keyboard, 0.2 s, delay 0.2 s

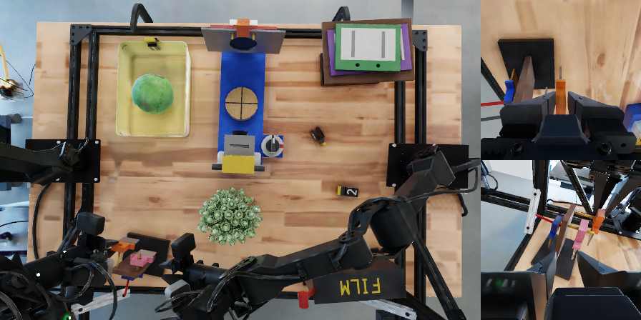R -182 605 -236, -88 48 -3, -14 -19 97, 24. L -305 602 -182, 29 96 2, 18 -7 98, 12. Camera 737, -2 100 3, 100 2 0

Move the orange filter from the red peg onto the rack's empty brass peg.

L> a1 s2 x12
